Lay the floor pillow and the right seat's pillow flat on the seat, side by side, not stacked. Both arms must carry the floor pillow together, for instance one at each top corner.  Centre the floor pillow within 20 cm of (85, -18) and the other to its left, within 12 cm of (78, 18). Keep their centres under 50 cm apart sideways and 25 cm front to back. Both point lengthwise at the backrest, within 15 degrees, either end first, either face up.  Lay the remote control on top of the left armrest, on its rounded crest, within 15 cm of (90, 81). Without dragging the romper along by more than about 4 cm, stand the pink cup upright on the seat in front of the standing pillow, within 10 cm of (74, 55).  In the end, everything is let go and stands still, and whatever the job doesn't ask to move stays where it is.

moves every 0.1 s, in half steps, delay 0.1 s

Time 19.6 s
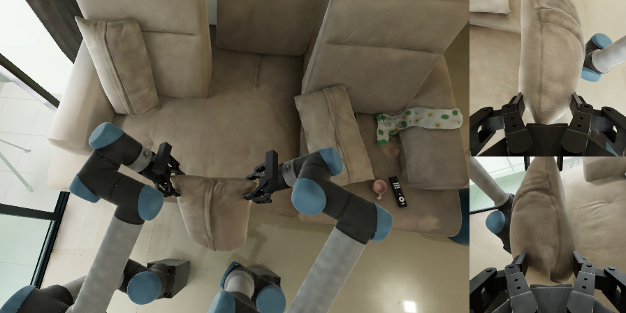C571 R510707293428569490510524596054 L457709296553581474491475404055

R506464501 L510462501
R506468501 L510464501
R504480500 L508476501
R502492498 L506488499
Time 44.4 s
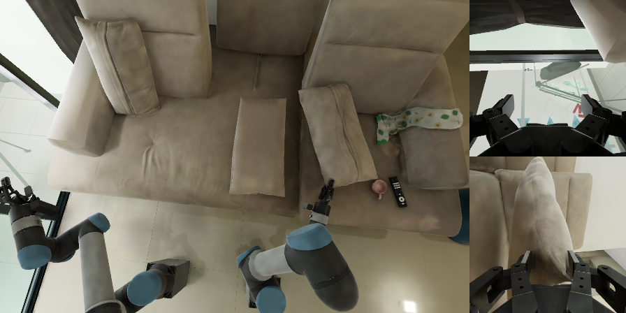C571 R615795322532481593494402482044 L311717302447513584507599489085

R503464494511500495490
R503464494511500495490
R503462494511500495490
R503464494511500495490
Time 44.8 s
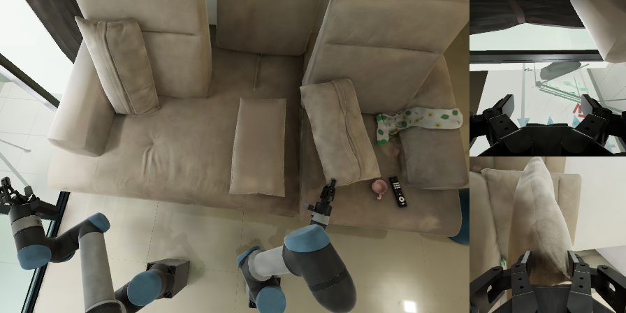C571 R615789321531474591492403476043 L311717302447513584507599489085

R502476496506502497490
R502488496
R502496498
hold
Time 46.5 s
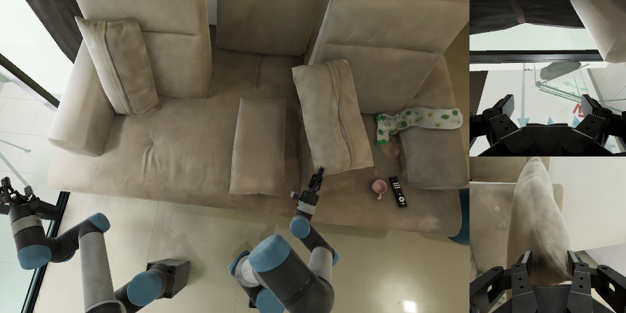C571 R593770331534466588488406468043 L311717302447513584507599489085

R330410509502506500490
R330416489500506500490
R338424470498506500490
R354434454496506502490
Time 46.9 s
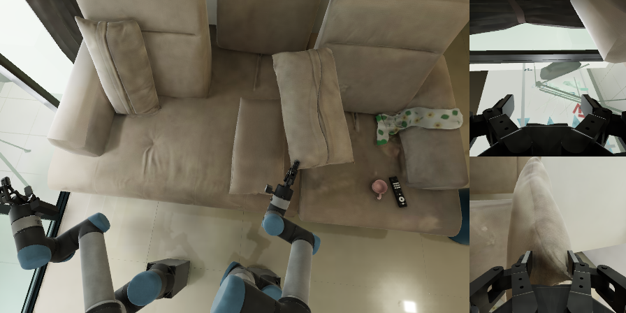C571 R563755332538466586487406468043 L311717302447513584507599489085

R375446446496506502490
R399456447496504500490
R426468456496504500490
R455480471
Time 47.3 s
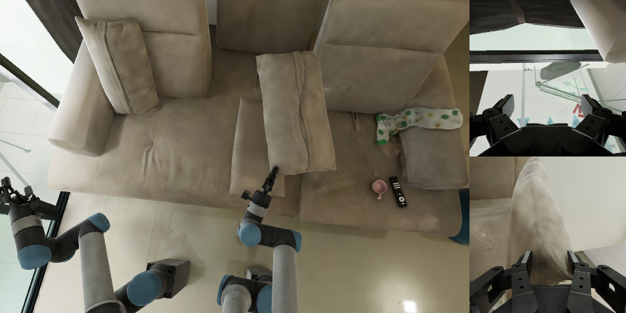C571 R542746322541468586487405471043 L311717302447513584507599489085

R479490488
R494494499
hold
hold
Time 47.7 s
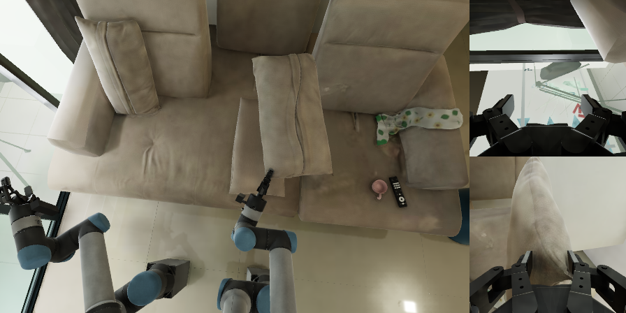C571 R537744320542469585486405472043 L311717302447513584507599489085

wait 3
R498496504
R490486515503500494490
R480472532507504491490
R466460551510506485490
R453452563512510483490
R436448573514512479490
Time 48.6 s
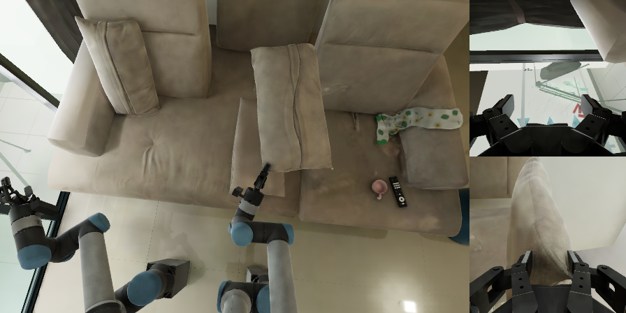C571 R534738326542463583480407469043 L311717302447513584507599489085

R417450579518514482490
R398460581518516484490
R379474579517516488490
R359494571515518492490
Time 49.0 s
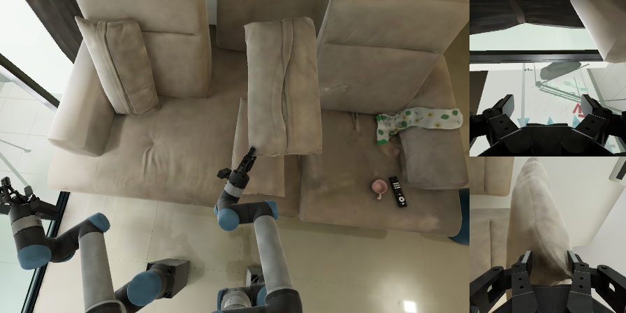C571 R518729340544449574466414461043 L311717302447513584507599489085

R342516561512518497490
R326542545508518503490
R316568530503516508490
R307592513498514514490
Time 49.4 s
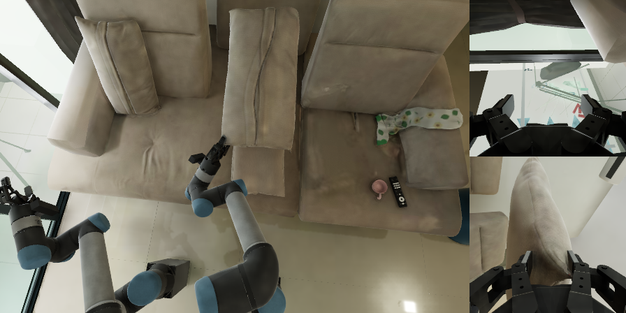C571 R490732350552443564461418459043 L311717302447513584507599489085

R303614496494510517490
R303632480488504519490
R309646465484500518490
R318650452482496516490
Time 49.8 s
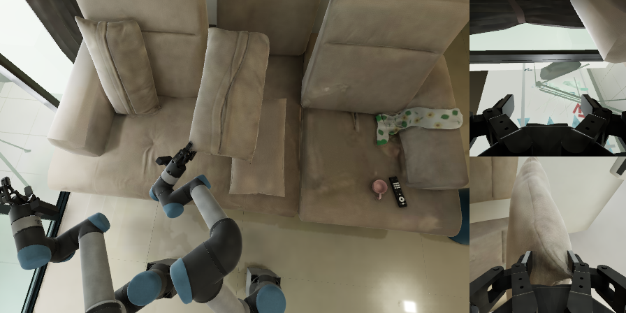C571 R450755348562454564470411465043 L311717302447513584507599489085

R331652443480494516490
R352644439480492514490
R372630440481490512490
R397610444483490508490
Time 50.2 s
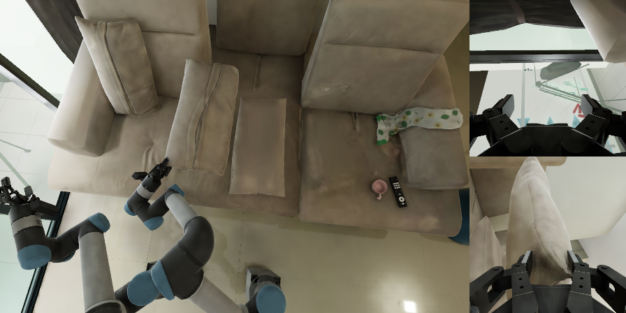C571 R425777339563467570479406474043 L311717302447513584507599489085

R424584455487492505490
R455556473492494501490
R479528488
R492512495
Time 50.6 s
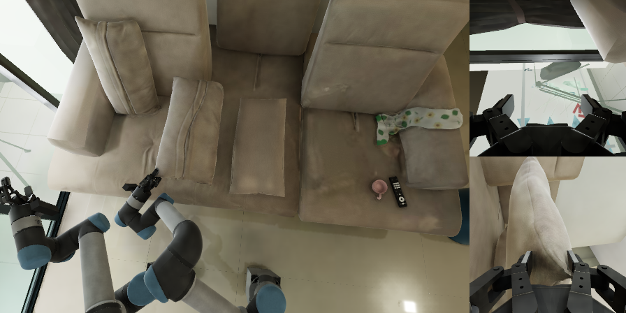C571 R413790332561474575484403480043 L311717302447513584507599489085

R498506498
R498506498
R498506498
R498506498
R500504498
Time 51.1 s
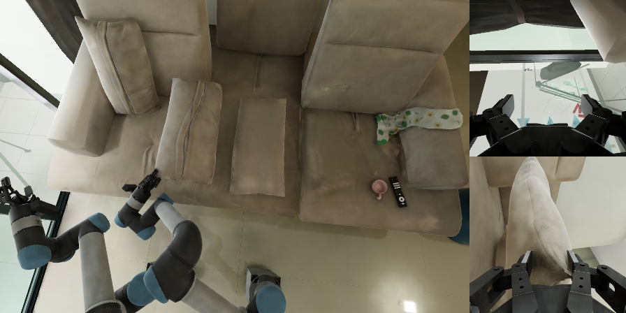C571 R412791332560474576484403480043 L311717302447513584507599489085

hold
hold
R500512500
R500524502500500502490
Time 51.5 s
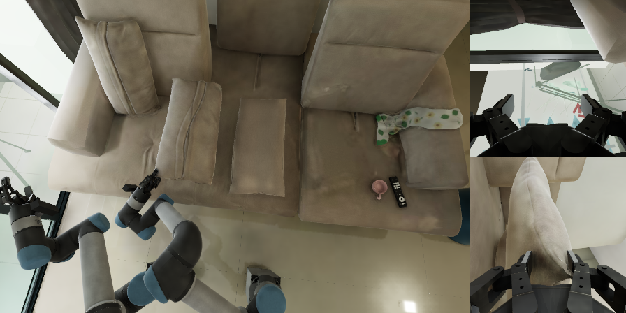C571 R412792332560474576483403480043 L311717302447513584507599489085

R500532502
R500532502498500502490
R500532502
R500530502498500502490
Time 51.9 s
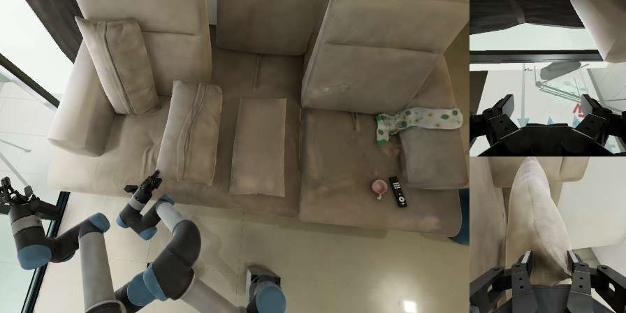C571 R412797332560475576484403481043 L311717302447513584507599489085

R500530502
R502532502498500504490
R500532502
R500526502
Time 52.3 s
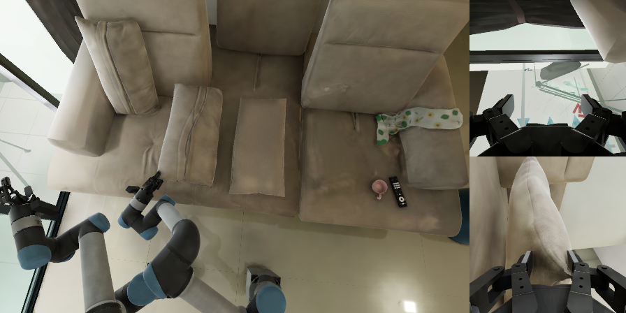C571 R412803332560477576485403482043 L311717302447513584507599489085

R500520502
R500512502
R500510502
R500504502500502502540
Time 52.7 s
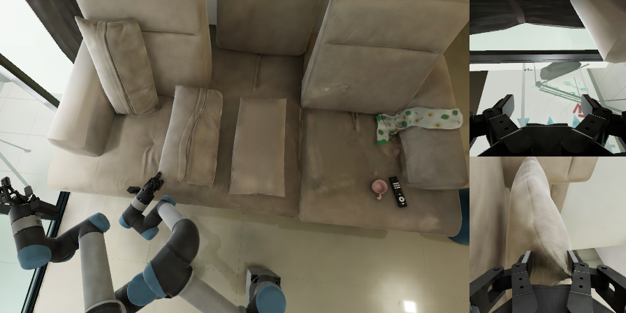C571 R412806333560477576485403482043 L311717302447513584507599489085

R502502502500502502540
R502500500500500502540
R502502500500500500535
R502500500500500500523
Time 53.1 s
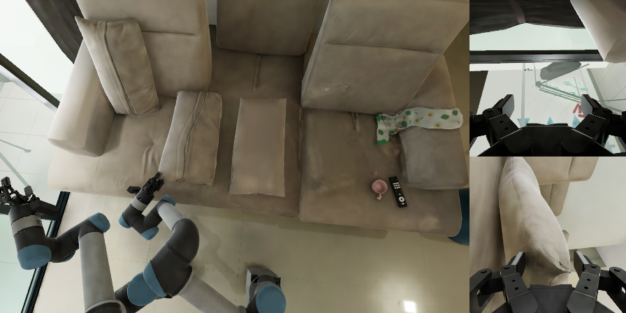C571 R412806333561477576486403482068 L311717302447513584507599489085

R500498502500500500511
hold
hold
hold
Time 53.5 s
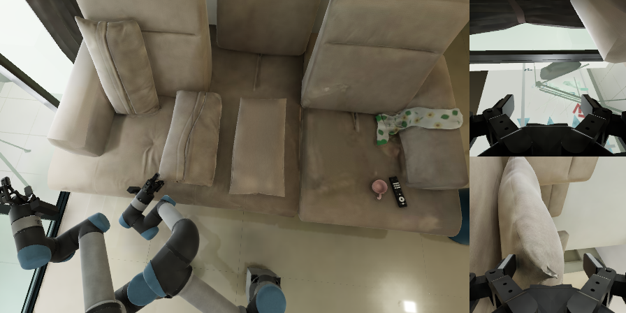C571 R412806333561477576486403482085 L311717302447513584507599489085

hold
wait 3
R493500491
R486498482
R479498474
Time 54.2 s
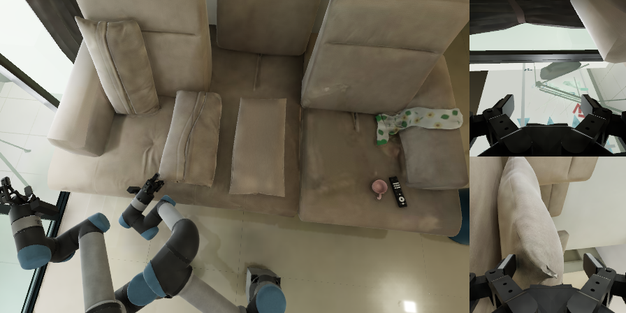C571 R412806332561477576486403482085 L311717302447513584507599489085

R479500474
R477504473
R477504473
R475504471
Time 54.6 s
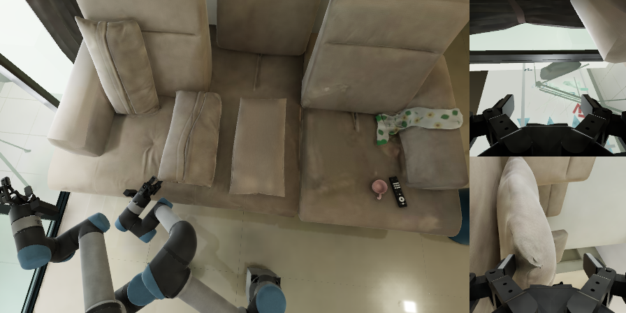C571 R408805327561477576486403482085 L311717302447513584507599489085

R477504471
R479496474
R482488478
R482482478
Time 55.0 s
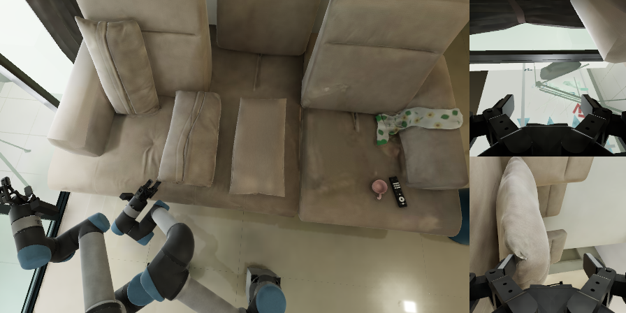C571 R405803323561477576486403482085 L311717302447513584507599489085

R486486484
R489480487
R491476489
R491468489
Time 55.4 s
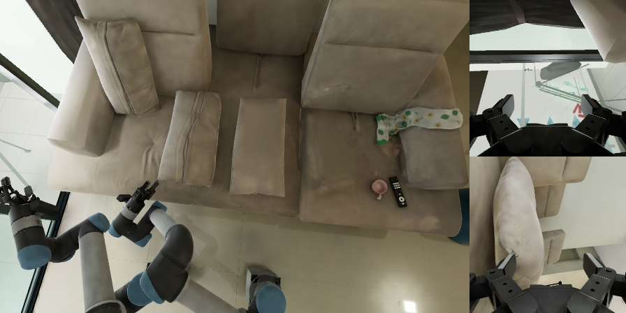C571 R403801321561477576486403482085 L311717302447513584507599489085

R489468489
R491468489
R489468487
R491466489
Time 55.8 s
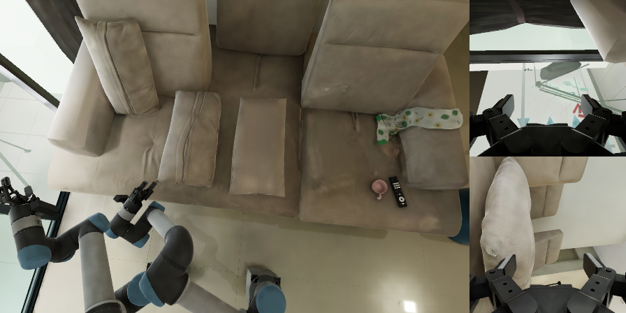C571 R402795320561477576486403482085 L311717302447513584507599489085

R489466489
R491466489
R489468487
R491466489
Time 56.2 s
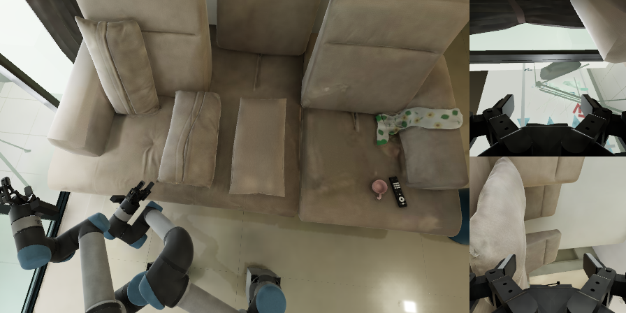C571 R401790319561477576486403482085 L311717302447513584507599489085

R491468489
R493478491
R495490493
R496496496
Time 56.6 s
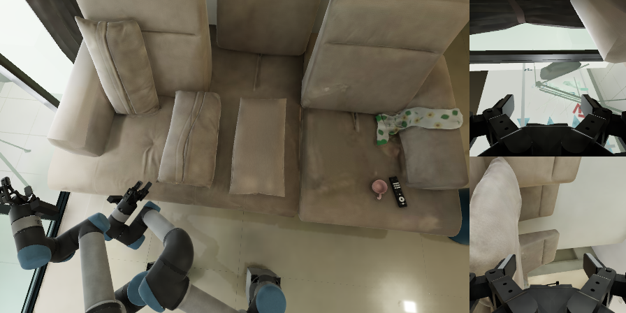C571 R400785318561477576486403482085 L311717302447513584507599489085

R496498496
R496498496
R496498496
hold
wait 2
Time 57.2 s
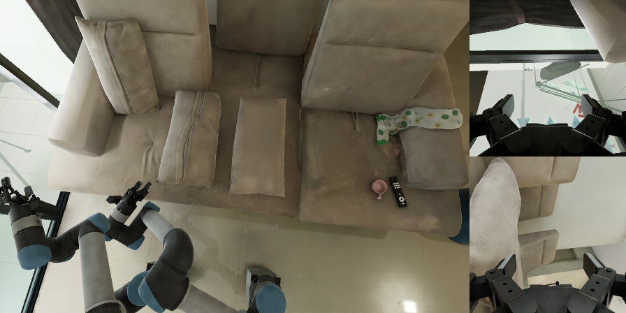C571 R400785317561477576486403482085 L311717302447513584507599489085

hold
R505494509498502502500
R522478537492504503500
R550452574483506504500
R584426610477508506500
R620402632471512511500
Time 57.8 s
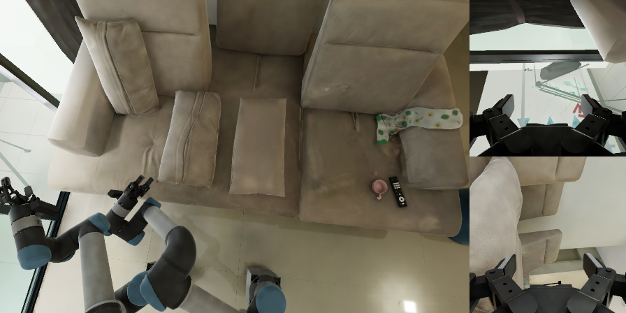C571 R405779325563483576487401489085 L311717302447513584507599489085

R658388640464516514500
R694378636460518520500
R729376618455520521500
R756376587455520527500
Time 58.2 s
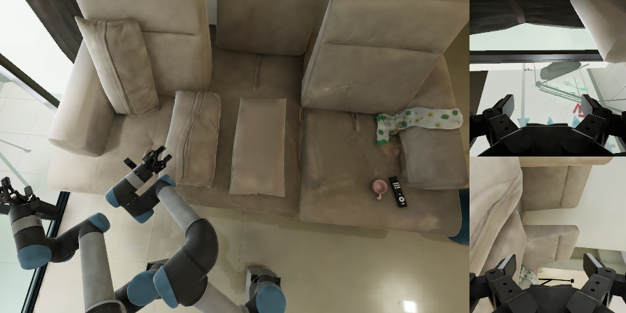C571 R439756352571510569498401516085 L311717302447513584507599489085

R775380544454522531500
R778390498458522536500
R769404453461522540500
R751420413465520542500
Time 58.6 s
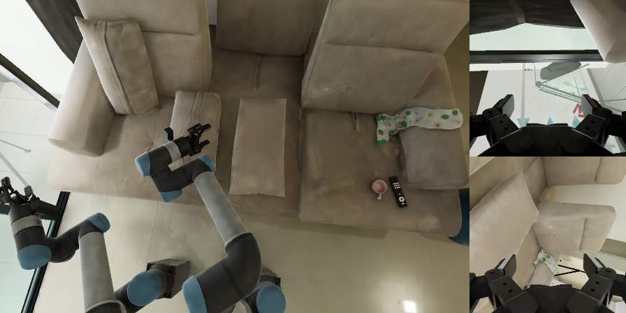C571 R482738356574539555519410538085 L311717302447513584507599489085

R722436380467520543500
R689452356471518541500
R650466345477518542500
R613478347484516538500
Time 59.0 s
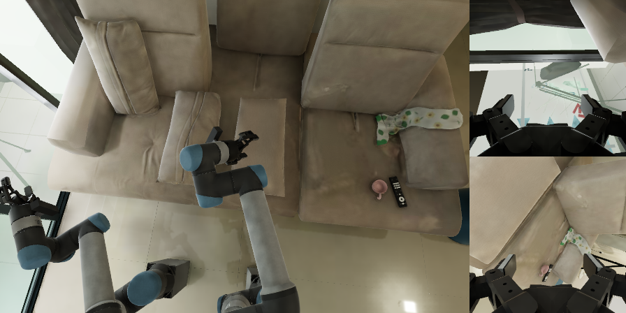C571 R524725331564569534549430551085 L311717302447513584507599489085

R582486360486514535500
R556494379489512529500
R536500409494510521500
R518504444496506514500
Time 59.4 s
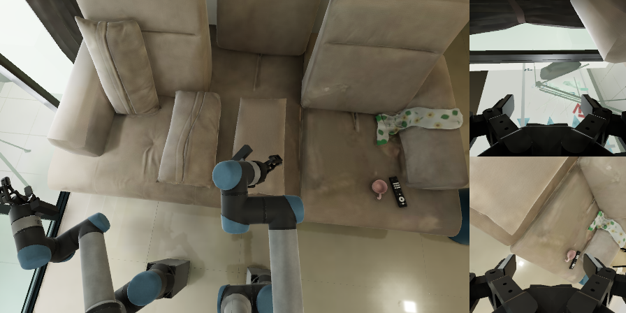C571 R536722308551582524566444551085 L311717302447513584507599489085

R509504477497502506500
R503504492
R502504500
R502504500
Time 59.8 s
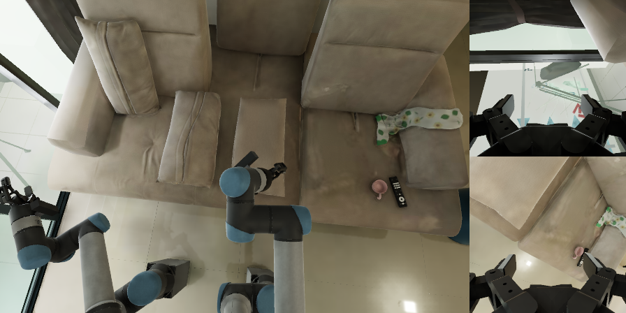C571 R537722305549584523567446551085 L311717302447513584507599489085

hold
R502504500
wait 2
R506506505
R520514520498502504500
R543528545493506509500
R573542568490510517500
R605556588487512523500
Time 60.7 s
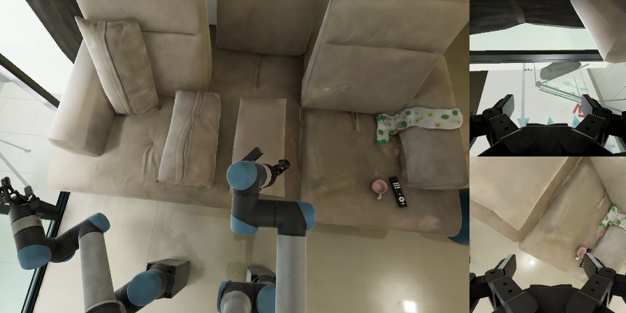C571 R543727312546587518572452550085 L311717302447513584507599489085

R638568598489512527500
R672582601491514531500
R707592593496516534500
R741604581500518536500
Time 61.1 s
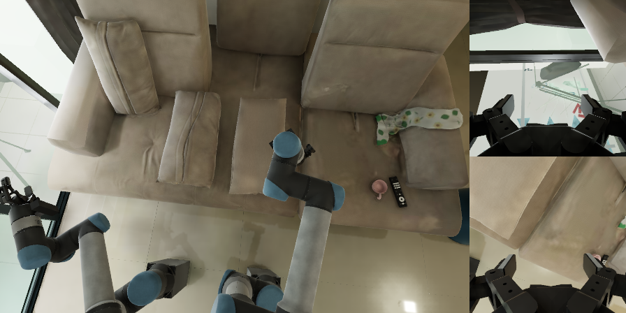C571 R572742329529595509583470546085 L311717302447513584507599489085

R769612560506518539500
R792620530512518538500
R694576509510512523500
R701580486514512522500
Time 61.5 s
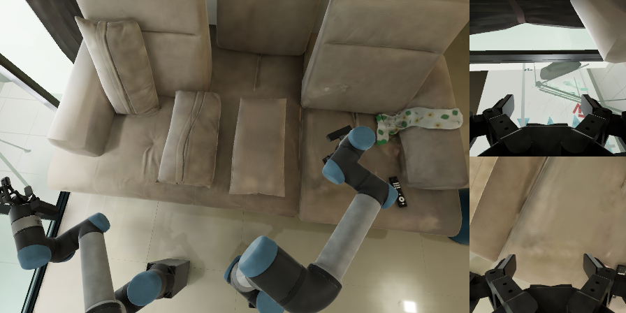C571 R620762336508599512593488535085 L311717302447513584507599489085

R727592463518514522500
R703582464516512520500
R695578443518512516500
R708586418523514515500
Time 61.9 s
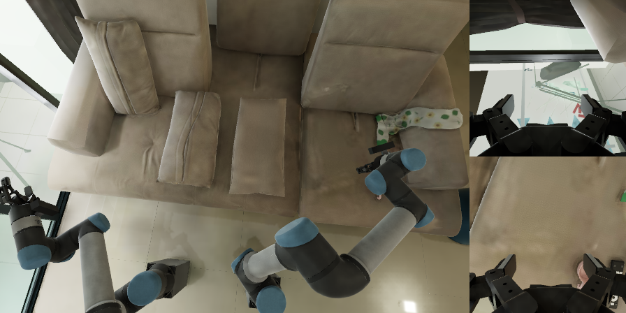C571 R650774331499598520596495529085 L311717302447513584507599489085

R683576424521514512500
R662570413519514508500
R660572397521514506500
R700592361527516507500
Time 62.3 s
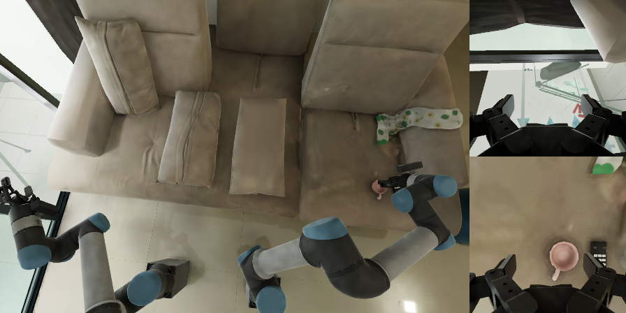C571 R682788316494594532598500520085 L311717302447513584507599489085

R659576375524514505500
R616556400518510502500
R569534435510508501500
R529516471
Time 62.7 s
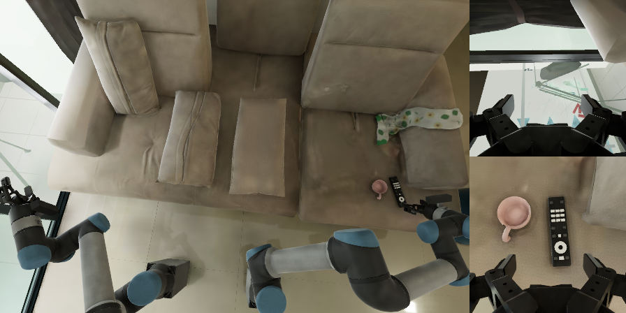C571 R709801295494589546599501512085 L311717302447513584507599489085

R509504493
hold
hold
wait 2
R503512506500498500482
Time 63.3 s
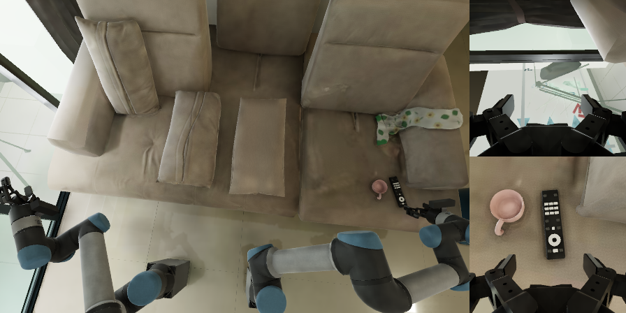C571 R711802293494588547599501511085 L311717302447513584507599489085

R505522511500496500482
R506530515500494498482
R504524515
R504524517500496500500
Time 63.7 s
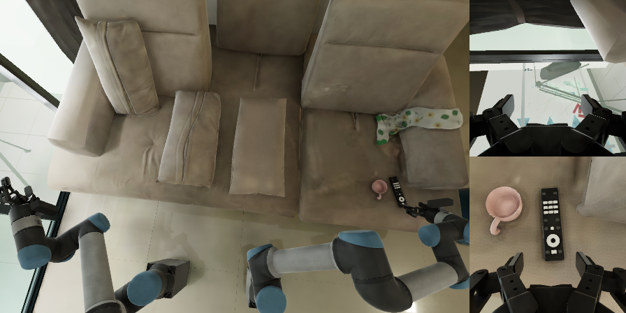C571 R712807294494588546599500513066 L311717302447513584507599489085

R504524517500496500500
R504528519500494500500
R502524516
R500524516
